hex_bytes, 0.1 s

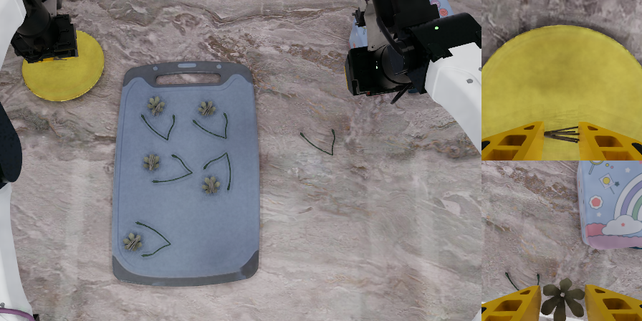R 181 728 420, -8 92 39, 98 1 17, 31. L -340 827 525, -5 98 18, 99 2 17, 24. Camera 871, -2 93 36, 100 2 0

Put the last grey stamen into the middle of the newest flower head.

7A376D7F18227F87CEB728068017EE7FF80880BC9B
